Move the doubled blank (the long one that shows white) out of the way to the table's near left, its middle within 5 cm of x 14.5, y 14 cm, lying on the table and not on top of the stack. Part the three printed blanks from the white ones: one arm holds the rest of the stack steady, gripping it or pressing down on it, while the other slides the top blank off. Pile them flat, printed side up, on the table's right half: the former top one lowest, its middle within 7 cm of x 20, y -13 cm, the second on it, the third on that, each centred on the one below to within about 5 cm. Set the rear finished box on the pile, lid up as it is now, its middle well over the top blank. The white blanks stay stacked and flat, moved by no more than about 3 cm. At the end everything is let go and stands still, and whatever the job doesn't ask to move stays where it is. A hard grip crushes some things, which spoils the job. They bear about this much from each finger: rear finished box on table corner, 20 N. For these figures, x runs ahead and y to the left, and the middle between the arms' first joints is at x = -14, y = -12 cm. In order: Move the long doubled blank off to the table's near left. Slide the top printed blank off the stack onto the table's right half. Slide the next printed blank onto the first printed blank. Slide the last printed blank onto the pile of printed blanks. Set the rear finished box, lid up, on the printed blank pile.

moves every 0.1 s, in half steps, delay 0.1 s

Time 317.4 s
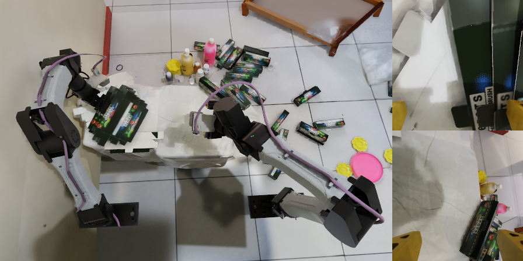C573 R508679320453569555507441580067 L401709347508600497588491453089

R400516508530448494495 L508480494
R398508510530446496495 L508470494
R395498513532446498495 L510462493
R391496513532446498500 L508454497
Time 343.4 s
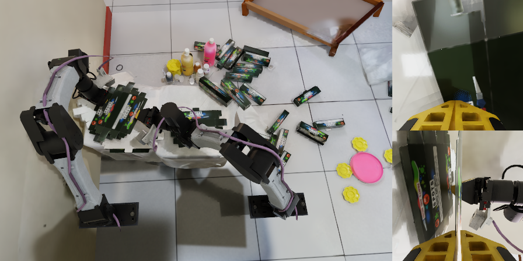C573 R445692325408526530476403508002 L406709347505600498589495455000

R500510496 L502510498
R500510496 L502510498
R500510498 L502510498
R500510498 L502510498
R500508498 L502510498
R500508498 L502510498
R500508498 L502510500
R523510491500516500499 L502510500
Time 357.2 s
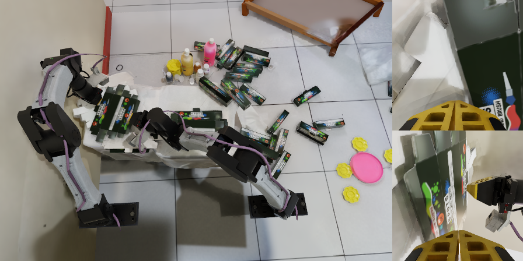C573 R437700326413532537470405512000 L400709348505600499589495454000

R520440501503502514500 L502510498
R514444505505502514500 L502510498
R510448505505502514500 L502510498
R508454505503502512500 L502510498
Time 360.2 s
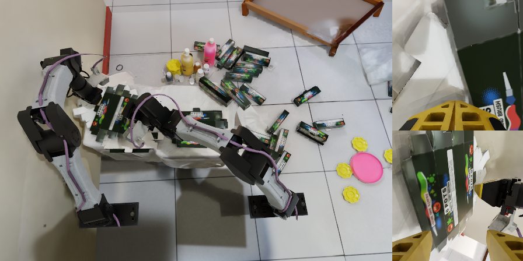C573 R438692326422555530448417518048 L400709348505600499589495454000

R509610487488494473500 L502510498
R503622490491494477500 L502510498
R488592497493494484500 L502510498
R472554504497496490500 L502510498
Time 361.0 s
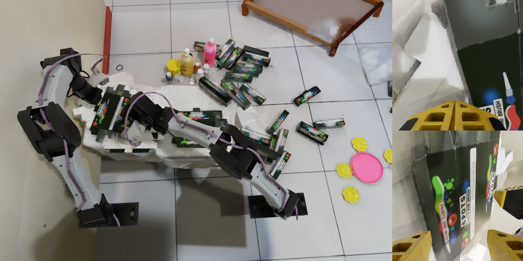C573 R434702328426562527441421519049 L400709348505600499589495454000

R489548489495496488500 L502510498
R489548487495496488500 L502510498
R483540489495498490500 L502510498
R479534491495498490500 L502510498
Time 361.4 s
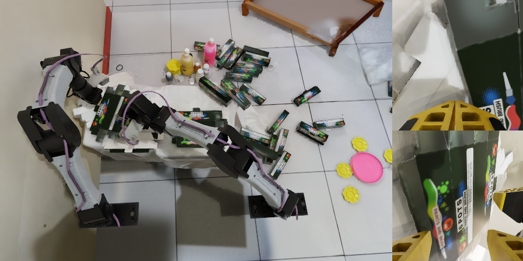C573 R432703329426563526441422520049 L400709348505600499589495454000

R481534491495498490500 L502510498
R489536491495498490500 L502510498
R497542488495498490500 L502510498
R501544488495498488500 L502510498
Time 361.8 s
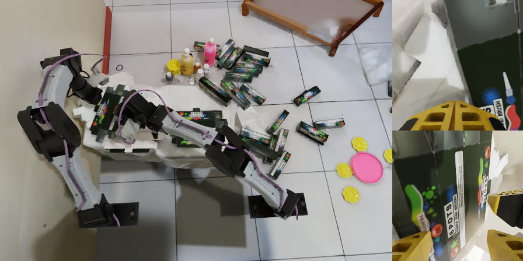C573 R429702330426562526441422519049 L400709348505600499589495454000

R501542488495498490500 L502510498
R499542488495498490500 L502510498
R499540490497498490500 L502510498
R499536490497498492500 L502510498
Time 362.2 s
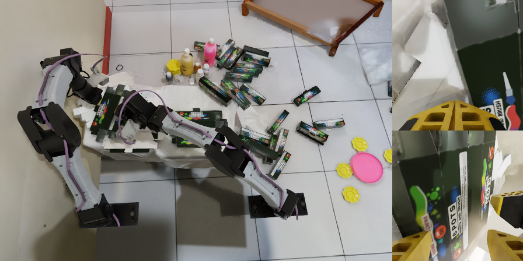C573 R430703329427563525440422519049 L400709348505600499589495454000

R501524492498500494500 L502510498
R503524492498500494500 L502510498
R503524492498498494500 L502510498
R503524492498498494500 L502510498
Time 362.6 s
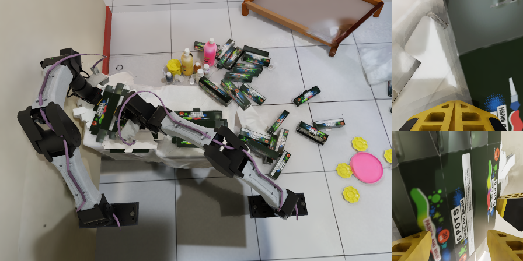C573 R429704329427564526439423519049 L400709348505600499589495454000

R503522492498498494500 L502510498
R504522494496498494500 L502510498
R504522494496500494500 L502510498
R504520494 L502510498
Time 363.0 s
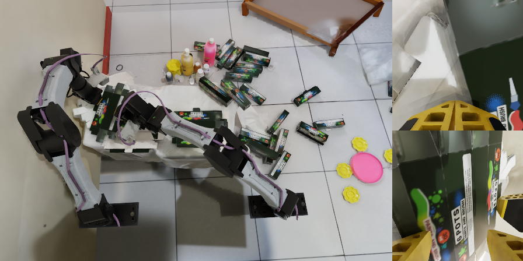C573 R429704329428564525439423519049 L400709348505600499589495454000

R504520494 L502510498
R506520494 L502510498
R506520494 L502510498
R504518494 L502510498
R504518494 L502510498
R504518494 L502510498
R504518494 L502510498
R504518494 L502510498
R504516494 L502510498
R506518494 L502510498
R504518494 L502510498
R506506494 L502510498
R506492494 L502510498
R506482494 L502510498
R508472494 L502510498
R523474489 L502510498
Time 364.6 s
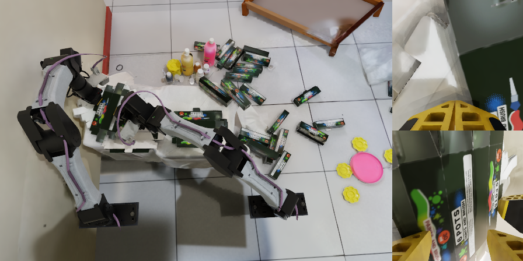C573 R429705329428565525438424519049 L400709348505600499589495454000

R537474488 L502510498
R549476485 L502510498
R553474487 L502510498
R544472495 L502510498
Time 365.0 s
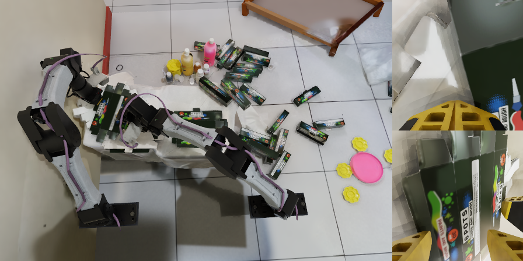C573 R432705326428565524437424519049 L400709348505600499589495454000

R532476502 L502510498
R500500500500500500500 L502510498
R500500500 L502510498
L502510498
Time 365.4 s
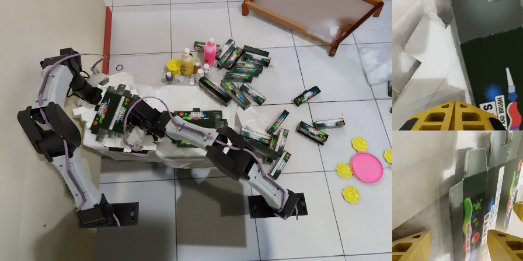C573 R436709324431569523435427521049 L400709348505600499589495454000

L502510498
L500510498
L502510498
R502496504502502502500 L502510498
R503494508502502506500 L500510498
R503492510504502508500 L502510498
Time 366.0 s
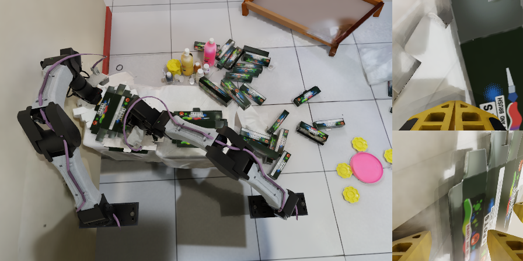C573 R435709324431569522434428521049 L400709348505600499589495454000

R503490512505502510500 L502510498
R501490512503502508500 L502510498
R499492514502504504500 L502510498
R495492514 L502510498
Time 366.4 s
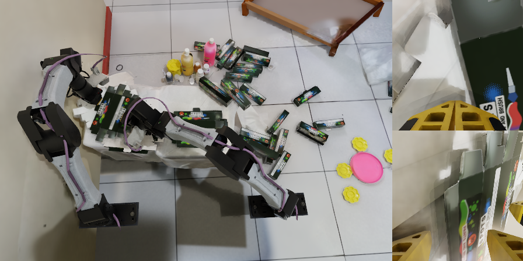C573 R435709324429567523436426520049 L400709348505600499589495454000

R491490517 L502508498
R487490517 L502508498
R487490517 L502510498
R487490517 L502508498
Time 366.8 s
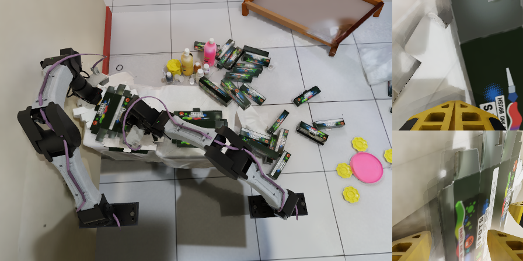C573 R433709325429567523436426520049 L400709348505600499589495454000

R485490517 L502508498
R485490515502504504500 L502508498
R485490515502504504500 L502508498
R491490513502504504500 L502510498
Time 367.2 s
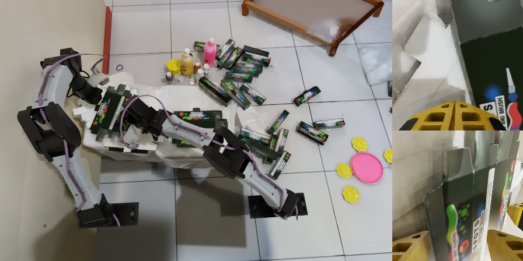C573 R431709326429567522436426520049 L400709348505600499589495454000

R493490512502504504500 L502508498
R497490512504504504500 L502508498
R497490512504504504500 L502508498
R497490512504504504500 L502508498
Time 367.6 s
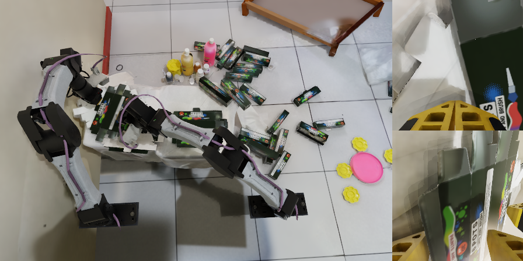C573 R431709326429567522436426520049 L400709348505600499589495454000

R497490512504504504500 L502508498
R497490512504504504500 L500508498
R497490510504504504500 L502508498
R497490510504504504500 L502508498
R497490512504504504500 L502508498
R497490510504504504500 L500508498
R495490510504504504500 L502508498
R497490510504504504500 L502508498
R495488512504504506500 L502508498
R491484515504504508500 L502508498
R489480517506506508500 L502508498
R487478521507506510500 L502508498
R489466519509506511500 L502508498
R491456517509506513500 L502508498
R493446516509506517500 L502508498
R493434516509506519500 L502508498
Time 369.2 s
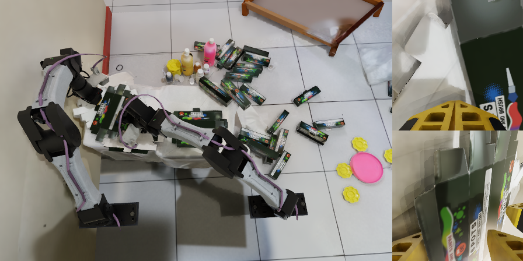C573 R430709326429566523437425520049 L400709348505600499589495454000

R497434516512504527488 L502508498
R499434516516504537488 L502510498
R497428516519504547481 L502508498
R495422518519504553488 L502508498
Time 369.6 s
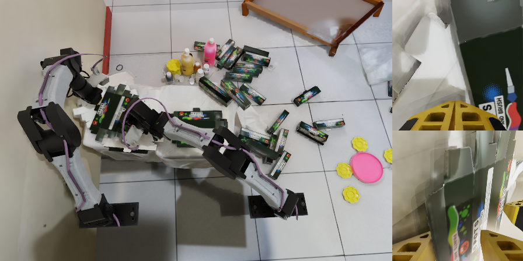C573 R431709326425561525442421519034 L400709348505600499589495454000

R493420518520502555481 L502510498
R495416520520502555487 L502508498
R497412522520502557481 L502508498
R497406522522502557488 L502508498
